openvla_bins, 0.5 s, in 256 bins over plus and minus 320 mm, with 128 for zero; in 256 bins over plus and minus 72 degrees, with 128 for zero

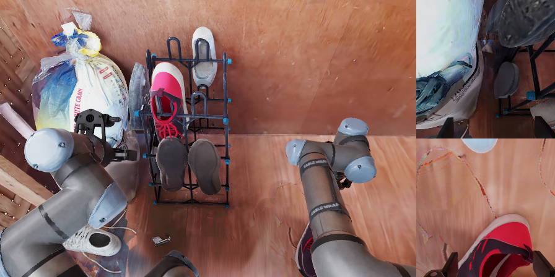R 428 201 984, 0 76 65, 100 1 -1, 82. L -263 49 758, 3 10 99, 100 2 -3, 88. Camera 1065, 0 -56 -83

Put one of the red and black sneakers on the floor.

139 140 128 128 147 157 255 128 128 128 128 128 128 255
